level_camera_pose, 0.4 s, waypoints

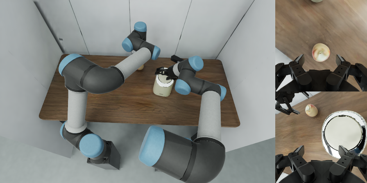R 165 820 585, -45 84 32, 87 49 -7, 85. L 32 896 794, 3 100 -1, -77 2 -64, 79. Camera 1010, 1 87 50, 100 -1 0
R541705396455584532587549493085 L508724449503600499423502436079

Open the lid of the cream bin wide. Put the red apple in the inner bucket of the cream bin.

R538706398457584533587548493085 L507724450500600500421500439075
